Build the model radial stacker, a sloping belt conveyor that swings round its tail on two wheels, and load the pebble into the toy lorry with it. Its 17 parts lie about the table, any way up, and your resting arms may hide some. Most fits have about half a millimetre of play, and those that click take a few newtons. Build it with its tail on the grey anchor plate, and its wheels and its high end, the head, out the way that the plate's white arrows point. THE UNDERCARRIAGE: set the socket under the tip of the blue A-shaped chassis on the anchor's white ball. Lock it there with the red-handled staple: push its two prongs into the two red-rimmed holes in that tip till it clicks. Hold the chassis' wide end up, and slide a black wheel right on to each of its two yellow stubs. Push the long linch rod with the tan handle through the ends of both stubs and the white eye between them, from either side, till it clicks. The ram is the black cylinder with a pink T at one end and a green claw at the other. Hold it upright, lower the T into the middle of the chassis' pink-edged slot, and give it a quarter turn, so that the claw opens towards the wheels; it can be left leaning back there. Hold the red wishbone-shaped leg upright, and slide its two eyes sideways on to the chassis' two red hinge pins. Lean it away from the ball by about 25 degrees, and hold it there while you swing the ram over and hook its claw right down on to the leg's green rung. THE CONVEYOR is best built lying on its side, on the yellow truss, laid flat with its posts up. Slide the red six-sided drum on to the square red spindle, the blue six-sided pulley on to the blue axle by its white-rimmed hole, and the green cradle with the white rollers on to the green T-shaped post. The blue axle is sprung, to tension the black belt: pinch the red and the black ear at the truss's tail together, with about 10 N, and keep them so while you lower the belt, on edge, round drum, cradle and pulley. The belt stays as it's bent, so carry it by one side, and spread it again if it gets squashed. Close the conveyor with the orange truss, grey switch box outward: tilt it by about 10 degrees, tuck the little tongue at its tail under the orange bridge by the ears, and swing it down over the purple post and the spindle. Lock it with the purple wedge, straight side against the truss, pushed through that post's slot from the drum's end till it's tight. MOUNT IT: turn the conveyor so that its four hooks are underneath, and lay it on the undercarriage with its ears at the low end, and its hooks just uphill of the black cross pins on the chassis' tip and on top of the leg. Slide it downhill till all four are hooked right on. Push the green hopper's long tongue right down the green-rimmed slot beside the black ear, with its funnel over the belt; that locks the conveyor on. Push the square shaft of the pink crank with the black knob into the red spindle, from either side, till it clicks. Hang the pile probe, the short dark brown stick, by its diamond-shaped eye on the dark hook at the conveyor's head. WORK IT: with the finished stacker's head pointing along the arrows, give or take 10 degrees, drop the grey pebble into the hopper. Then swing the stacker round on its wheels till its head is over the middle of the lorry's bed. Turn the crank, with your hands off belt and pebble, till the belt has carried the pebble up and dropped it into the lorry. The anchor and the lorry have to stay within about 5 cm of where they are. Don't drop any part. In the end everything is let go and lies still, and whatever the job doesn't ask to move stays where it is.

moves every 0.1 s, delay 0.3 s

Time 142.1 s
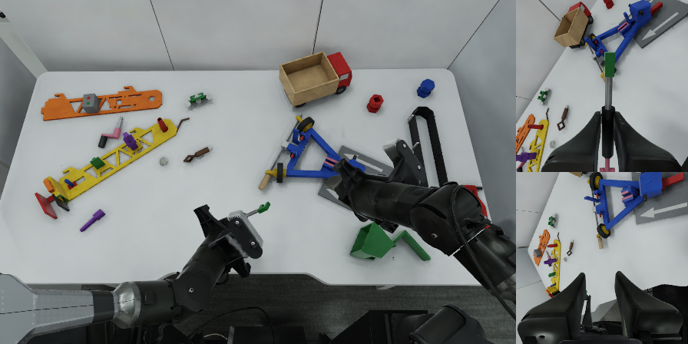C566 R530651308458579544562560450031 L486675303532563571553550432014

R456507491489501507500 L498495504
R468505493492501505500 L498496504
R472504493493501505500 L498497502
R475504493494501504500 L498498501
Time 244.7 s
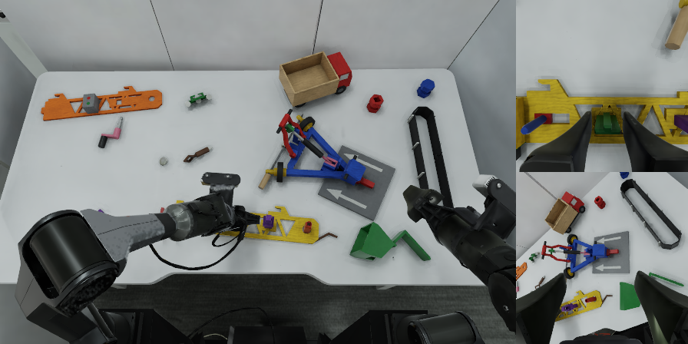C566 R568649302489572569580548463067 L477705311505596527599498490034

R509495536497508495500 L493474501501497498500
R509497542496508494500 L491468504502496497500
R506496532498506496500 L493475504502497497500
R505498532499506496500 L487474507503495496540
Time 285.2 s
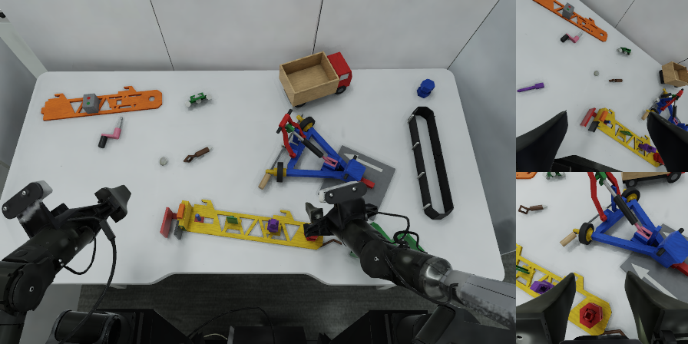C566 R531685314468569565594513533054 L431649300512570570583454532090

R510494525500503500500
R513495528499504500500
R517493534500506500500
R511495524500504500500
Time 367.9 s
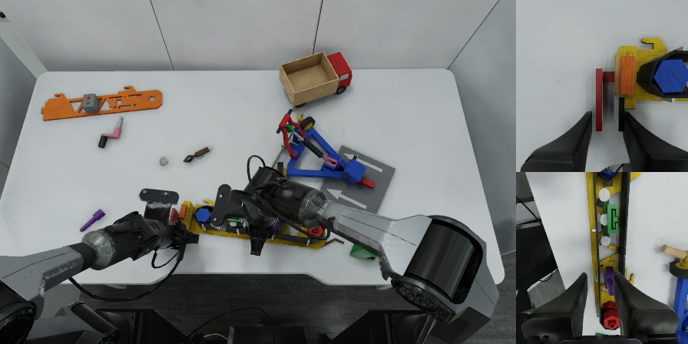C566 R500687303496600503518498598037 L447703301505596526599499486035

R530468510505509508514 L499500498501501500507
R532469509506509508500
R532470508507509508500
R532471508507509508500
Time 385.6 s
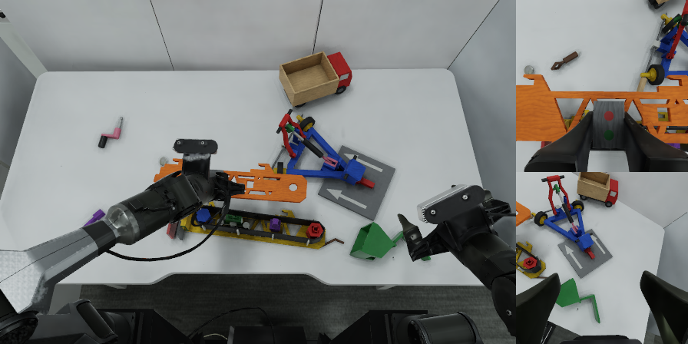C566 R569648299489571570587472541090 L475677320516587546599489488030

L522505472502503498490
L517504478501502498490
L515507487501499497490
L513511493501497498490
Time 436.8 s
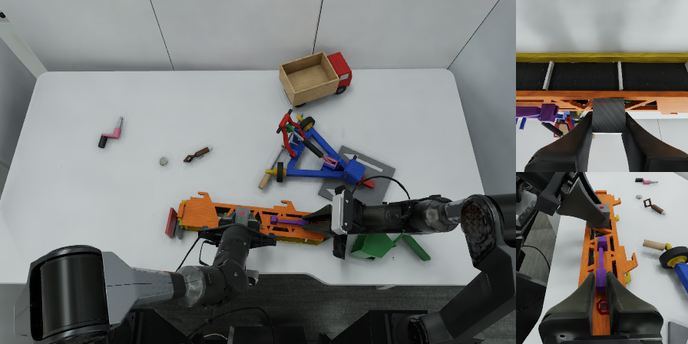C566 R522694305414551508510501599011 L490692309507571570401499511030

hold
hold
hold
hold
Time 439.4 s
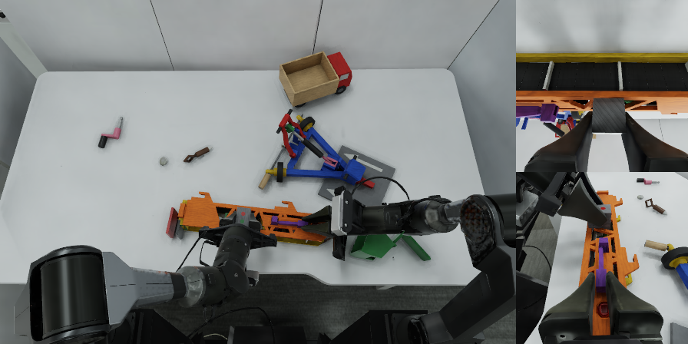C566 R522694304414551508510501600011 L490692309507571570401499511030

R498500506
R498499506
R498498506
R498498505
R498497504
R497497504
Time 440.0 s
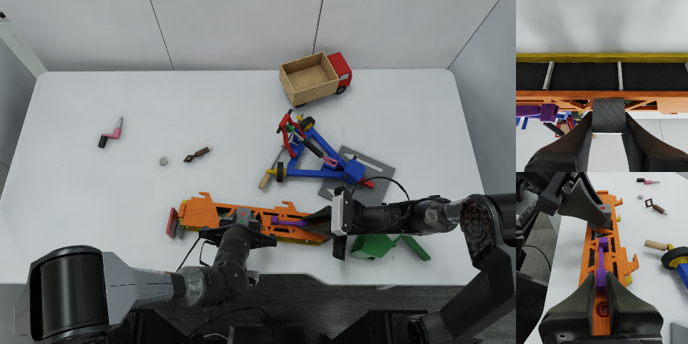C566 R522694304414551508510501600011 L490692309507571570401499511030

R497498503
R497498502
R497499502
R497499502
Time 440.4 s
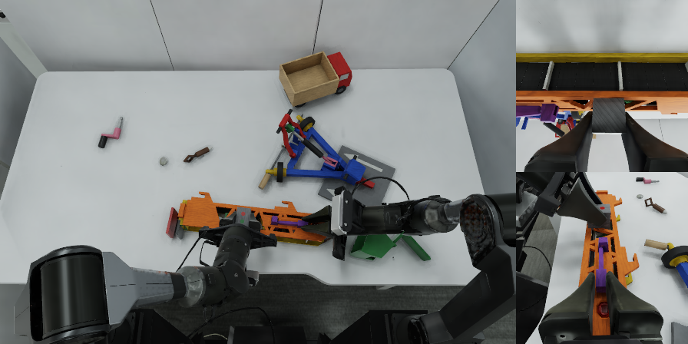C566 R522694304414551508510502599011 L490692309507571570401499511030

R497499502
R497499502
R497499502
R497499501
R497499502
R497499502
R497499502
R497499502
R497499502
R497499502
R497499502
R497499502
R497499501
R497500501
R497501502
R497502503
R497502503
R498502504
R498502505
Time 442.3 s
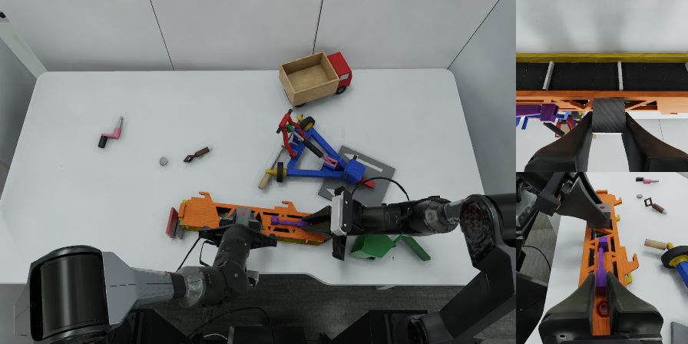C566 R522695304414551508511502599011 L490692309507571570401499511030

R498501505
R498501506
R498500507
R497499507
R497498507
R499499505
R501498504
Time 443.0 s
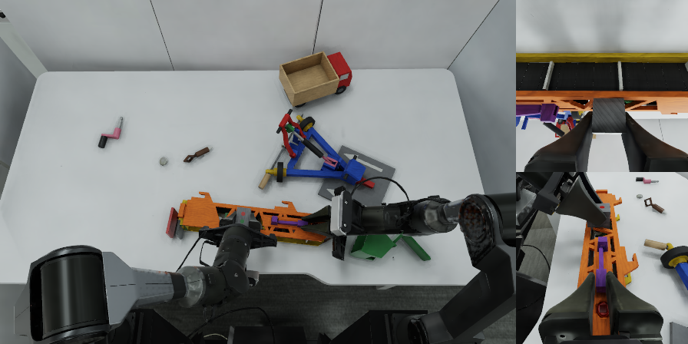C566 R522695305414551508510501599011 L490692309507571570401499511030

R501498503
R501497503
R500498502
R499498502
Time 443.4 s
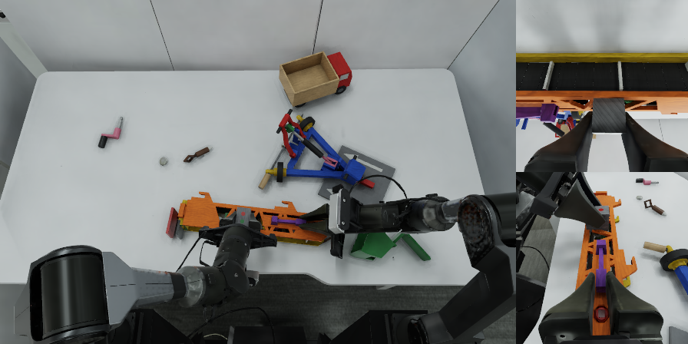C566 R521694305414551508510502599011 L490692309507571570401499511030

R499499501
R498499501
R498500501
R498500501
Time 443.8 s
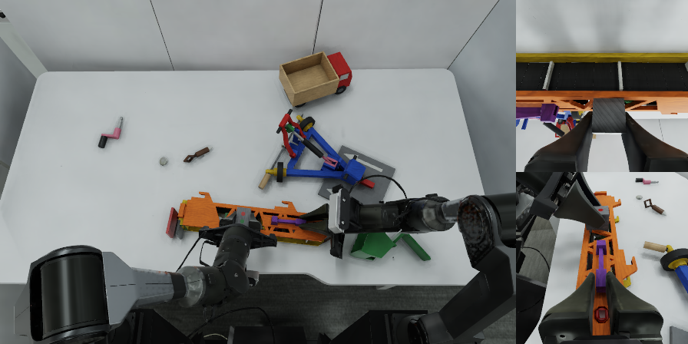C566 R521694305414551508510502599011 L490692309507571570401499511030

R498501500
R498501500
hold
hold
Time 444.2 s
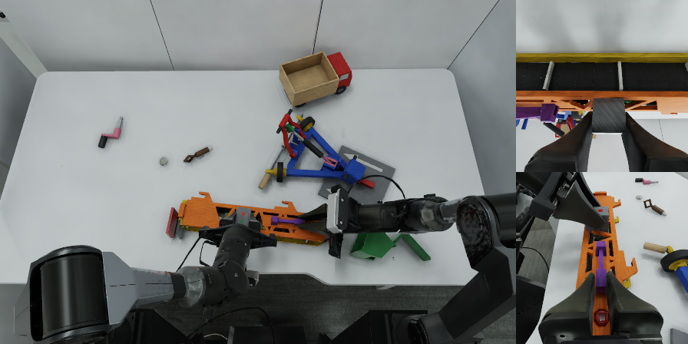C566 R520694305414551508511502599011 L490692309507571570401499511030

hold
hold
R496500500
R491500501
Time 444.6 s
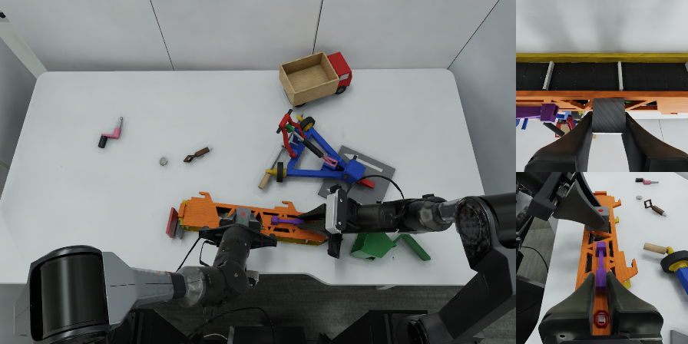C566 R520694305415551509510501599011 L490692309507571570401499511030

R488500501
R487500502
R490500501
R490499501
R490499501
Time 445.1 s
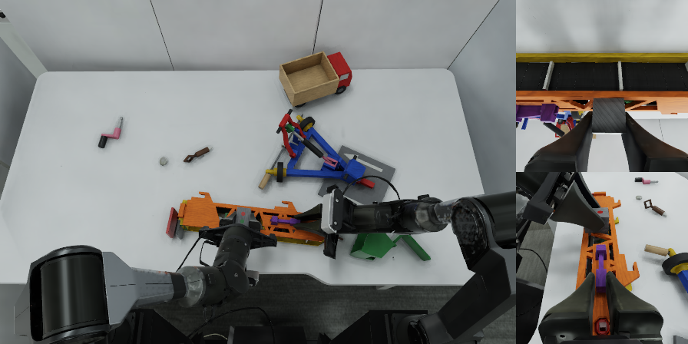C566 R517695306415551509512501599011 L490692309507571570401499511030

R489499502
R489499502
R489499501
R487499501
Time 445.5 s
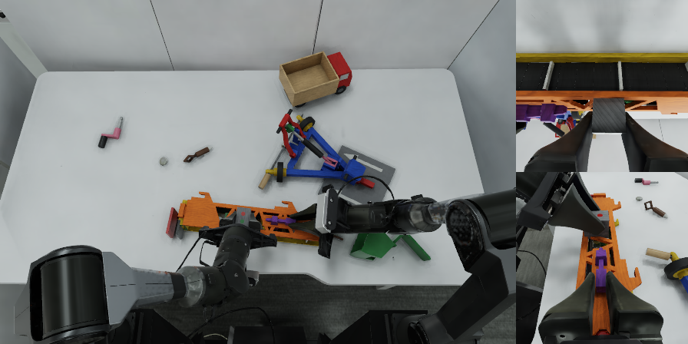C566 R515695306415552510512501599011 L490692309507571570401499511030

R488499501
R489499501 L502500499
R491499500 L503500499
R491499500 L503500499
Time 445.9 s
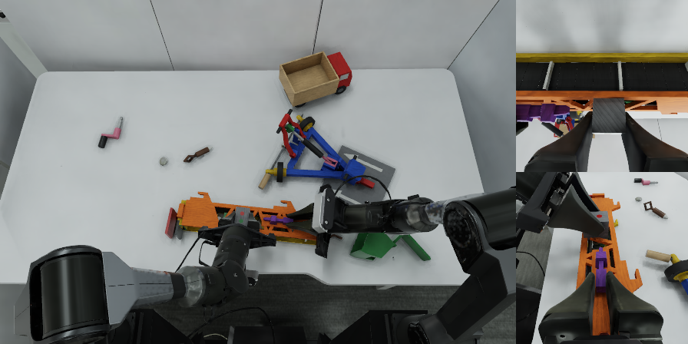C566 R514695306415552510513501599011 L489692309506571571401499510030

R491499500 L504500498
R492499500 L504500498
R492499500 L504500498
R492499500 L504500498
R492499499 L504500498
R492499500 L504500498
R492499500 L504500498
R492499499 L504500499
R492499500 L504500498
R492499500499498501534 L504500498
R492499500499498501534 L504500498
R493499500500498501526 L504500498
R500500502500500500506 L504500498
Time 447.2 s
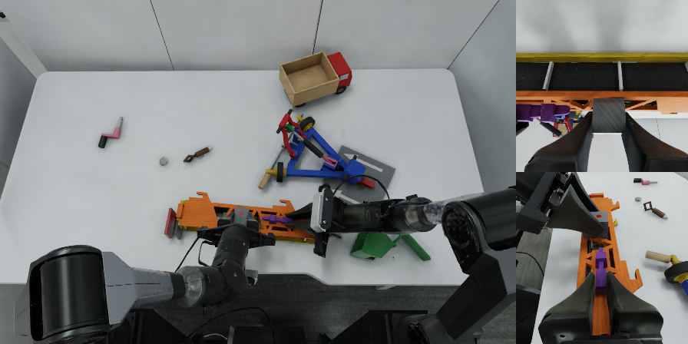C566 R513695306415552510513501599015 L489692309506570571400499510030

R502500502 L503500499
R502501502 L502500499
R502501502
R502501501
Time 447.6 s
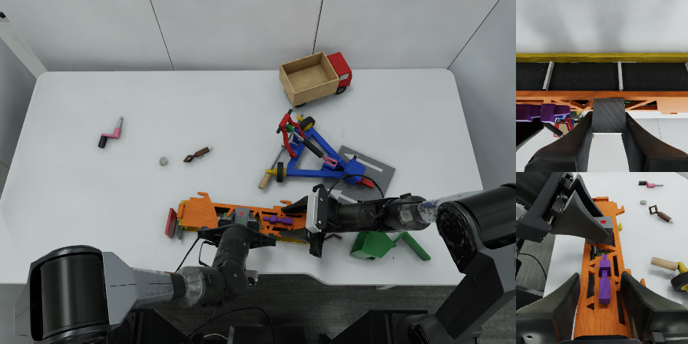C566 R511694306414551508510502599044 L489692309507570571401499510030

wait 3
R512494499
R523488498
R530482500503503499500
R531479500505504498500
R529477505510508497540
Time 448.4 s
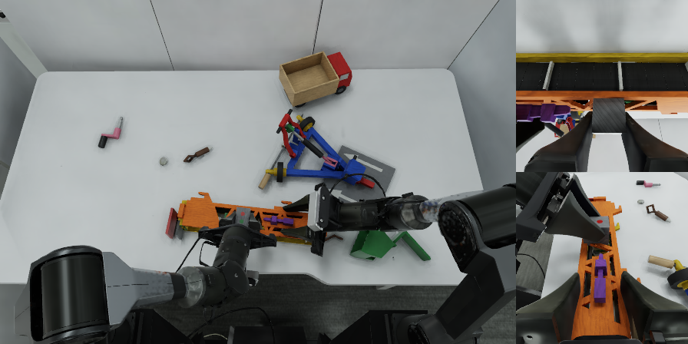C566 R513694307415551509511502599044 L490692309507571571401499511030

R527477510513511495540
R528479514515514493532
R529479518516516492512
R530479519517517492500
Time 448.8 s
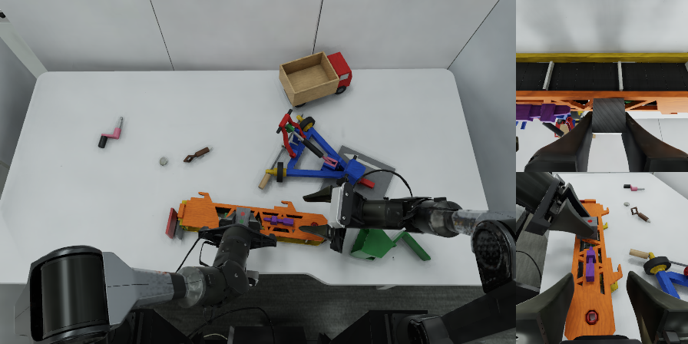C566 R522687309416552518518495598068 L490692309507571571401499511030

R531479519516517492500
R532478518516517492500
R533477517515518492500
R534476516515518492500
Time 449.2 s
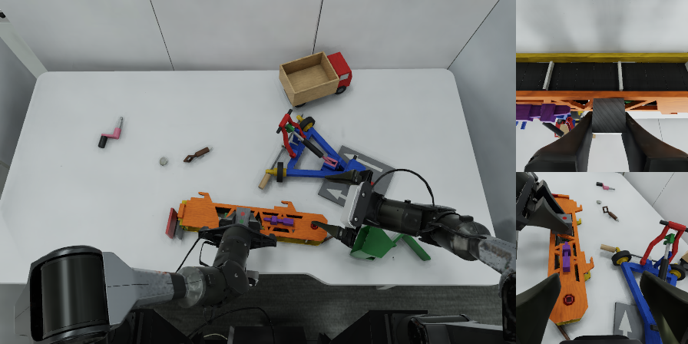C566 R531680314426553540532476592089 L490692309507571571401499511030

R536476515515518492500
R537475514514519491500
R538473512514519491500
R527482508509514494500
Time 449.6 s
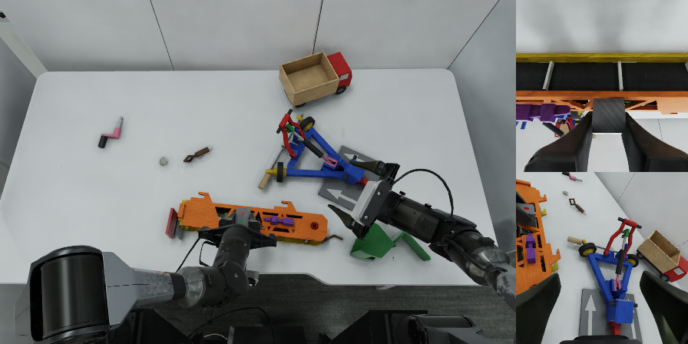C566 R541672320440551562544457579089 L490692309507571571401499511030

R528481506508514495500 L500487500
R531477505509516494500 L500473500
R538470504510519493500 L497465499500497495490
R542467503511521493500 L490458501502491490490
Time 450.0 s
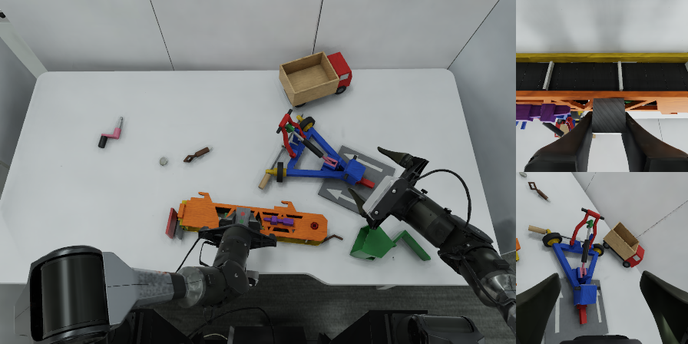C566 R552665324456546577552443563089 L490692309507571570401499511030

R541466500509521495500 L484457508504484486490
R539465498508520496500 L481460511506481486490
R531471497506516497500 L479468512506482489490
R529472492503516499500 L480471514505481489490
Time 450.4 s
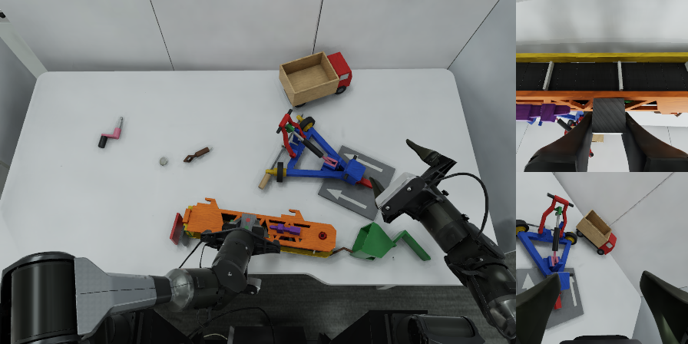C566 R563657325476540588557432546089 L493687304515575564401507515030

R530471488502517500500 L481471515505480488490
R527473487501515501500 L483472516505480489490
R520479478495513504500 L486469518505478487490
R514484470489511507500 L489467519504477485490
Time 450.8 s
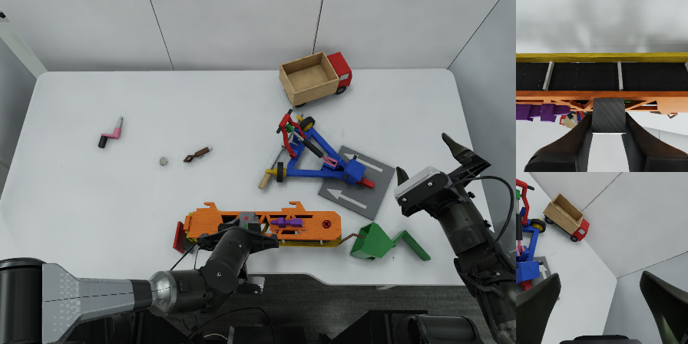C566 R574648324495535593562427531089 L493681303519574564402521504030

R501494467483505509500 L493465520504476482490
R491503469482499509500 L494466521504477483490
R486506474485496508500 L492469521504478486490
R486506480489495505500 L491471520504480489490
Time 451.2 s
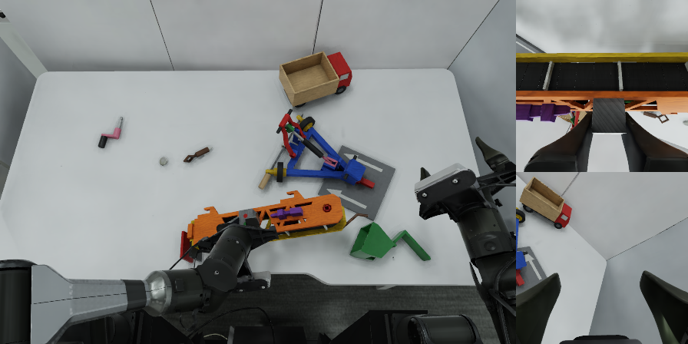C566 R581641317509541591569431524089 L493678304520573565406534491030

R487505484492495504500 L489474519504482491490
R489503488494496503500 L488476519505483493490
R490501490496496503500 L486478518505484495490
R491500491496497503500 L486479518505485495490
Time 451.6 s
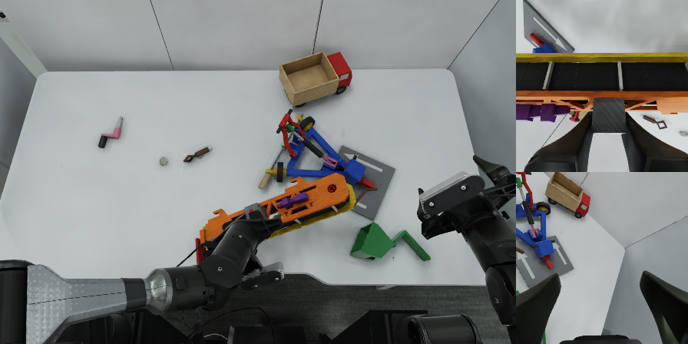C566 R578643309504556583573442536089 L496673305523572566414547479030

R491500491497497503500 L486480518505486496490
R491500491497497503500 L486481518504486496490
R492500492497497503500 L486481518504486496490
R494498494499498502500 L485482517504487497490
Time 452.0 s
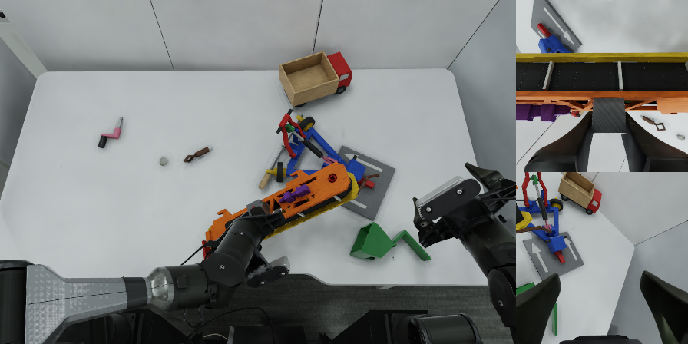C566 R576644307500561579573446542089 L497671306523571567418552474030

R496497496 L484483516505488499490
R497496498 L483484516505489499490
R499496498 L483484516505489500490
R499496498 L483484516505489500490
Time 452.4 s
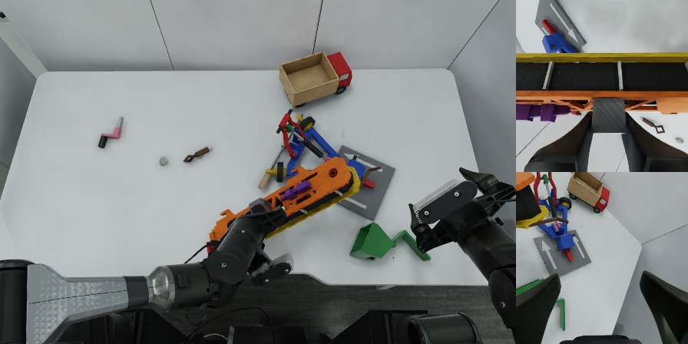C566 R574645305497564577573449545089 L498671307524571567421554471030

R499496498 L483484516505489500490
R499497499 L484486514505490500490
R500497499 L487489510504493500490
L491491506503495500490
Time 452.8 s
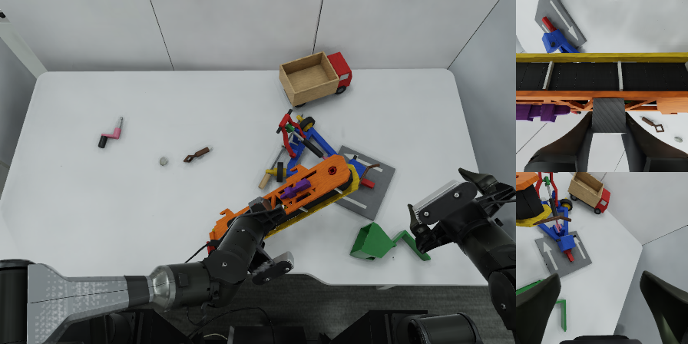C566 R573645305496564577573450545089 L498670308522570568422554469030

L495494503
L498497501
hold
hold
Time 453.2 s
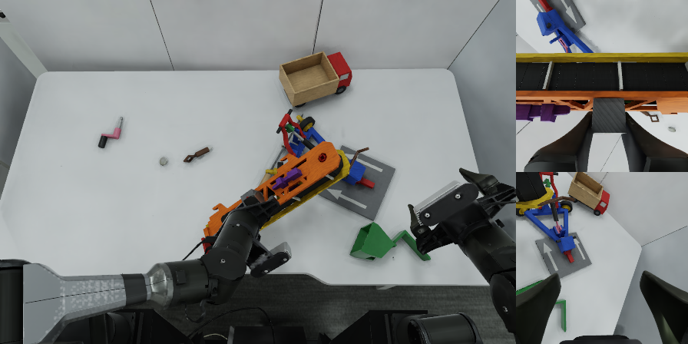C566 R573644304496563577573449545089 L494667310517568571424555465030

hold
R491509490493496503500 L507495504499496494490
R484517480486493505500 L513491507498490488490
R485515482488494504500 L518488510497486483490
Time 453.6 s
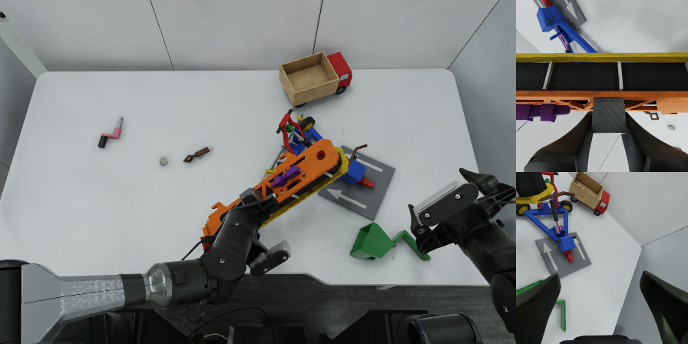C566 R573644304496563577573449545089 L494667311517567572425556465030

R491509489493496503500 L520490512496484482490
R497502497 L519494513495484482490
L519495513495483483490
L520496513495483482490
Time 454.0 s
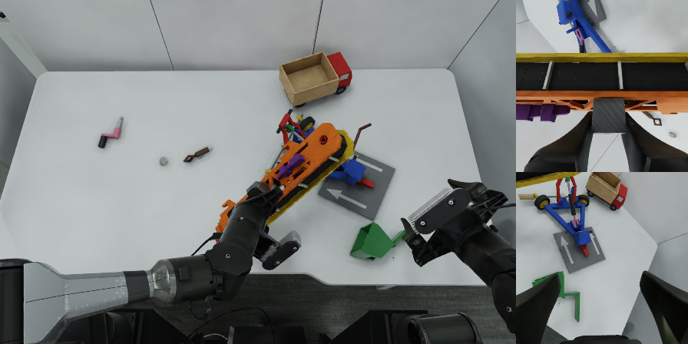C566 R570648300490571570572457555089 L498662313519565573437565458030

L520496513495483482490
L521497514495484481490
L521498515495484481490
L521499515495484481490
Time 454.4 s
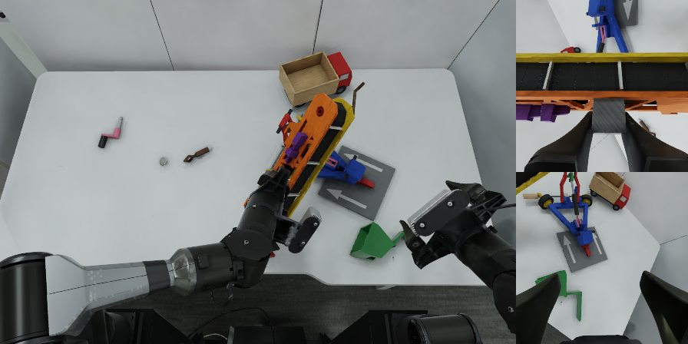C566 R569648300489571569571457556089 L504659317518564574459574446030

L521499515494484481490
L521500516494484481490
L521500516494484481490
L521502516495483481490
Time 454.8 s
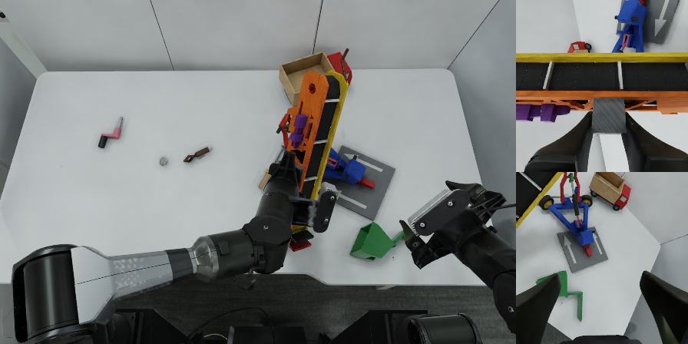C566 R569648299489571569572458556089 L510657322518564575485577438030

L520503516495484481490
L520504516495484481490
L519504516495484481490
L518505515495484480490
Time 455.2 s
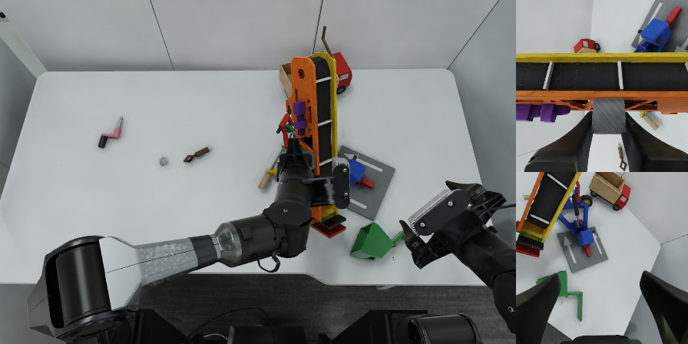C566 R569648299489571569572458556089 L516657327517564575513574434030

L517506515495484480490
L516507514494484480490
L515507513494484480490
L513507511494484481490
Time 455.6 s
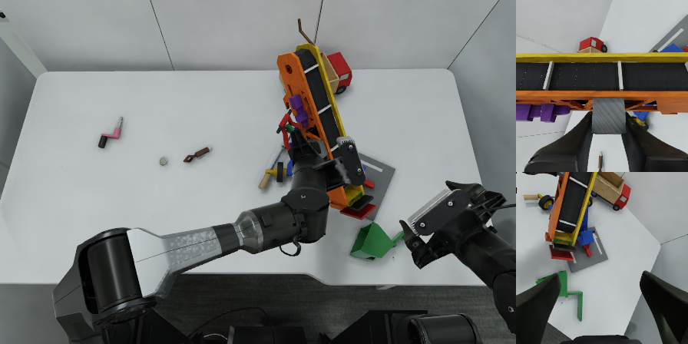C566 R569648299489571569572458556089 L521658332515564576539566436030

L512508510495484481490
L509508507494484481490
L507508505494484481490
L505508503495489486490
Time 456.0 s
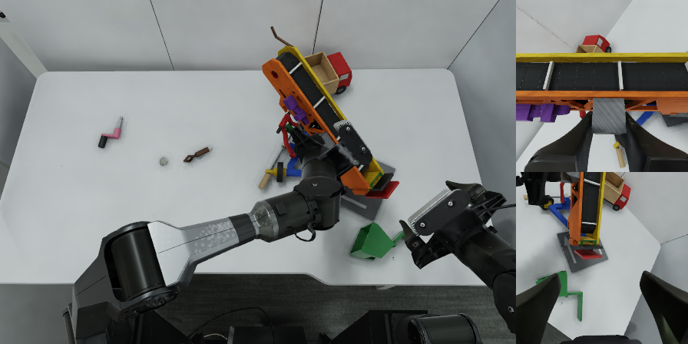C566 R569648299489571569572458556089 L525661336513565575563553443030

L503509502497494492490
L502509502499499496490
L502510502
L502511502
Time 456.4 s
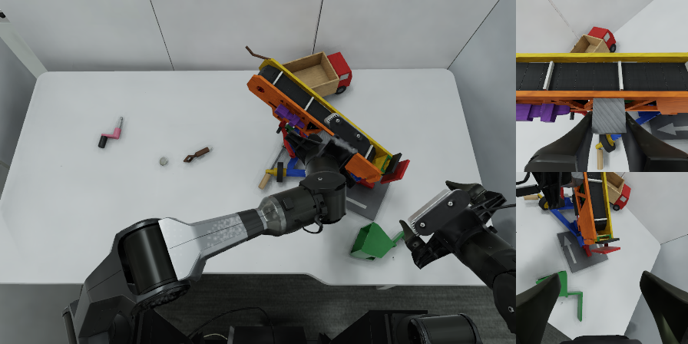C566 R569648299489571569572458556089 L526664337511567574579539453030

L503509502
L505505502500502498490
L506503501500502498490
L506502501501502498490
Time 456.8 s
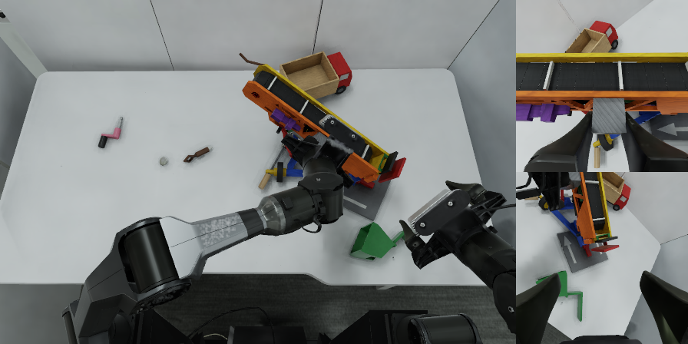C566 R569648299489571569572458556089 L524667338510568573581537455030

L506502501501503498490
L506502501500503498490
L505502500
L503501500
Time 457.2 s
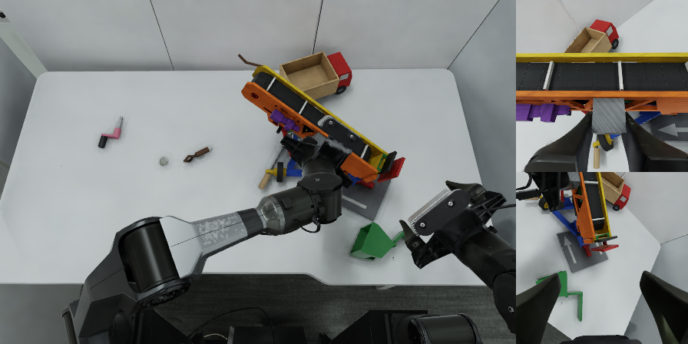C566 R569648299489571569572458556089 L524667338510567573581537455030

hold
hold
hold
hold
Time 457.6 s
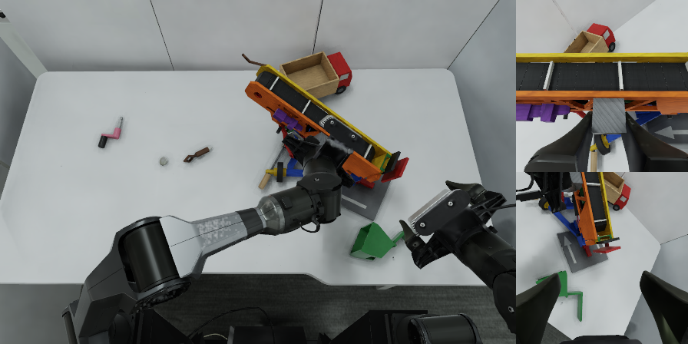C566 R569648299489571569572458556089 L526667338513567573581536454030

hold
hold
hold
hold
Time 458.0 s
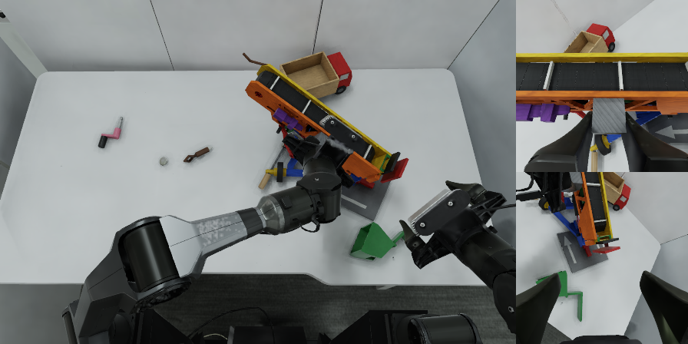C566 R569648299489571569572458556089 L526667338513567573581536453030

hold
L498502502
L497504504501499500490
L496505505
L496503505
L496502505501498500490
L498500504
L499499502
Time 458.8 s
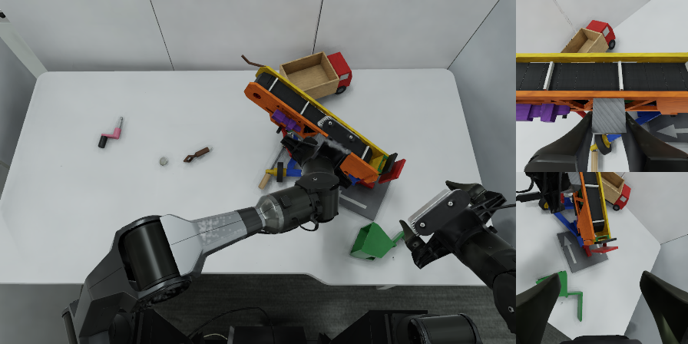C566 R569648299489571569572458556089 L525669339512568573581536453030

L500498502
L500496502
L500496502
L500496502
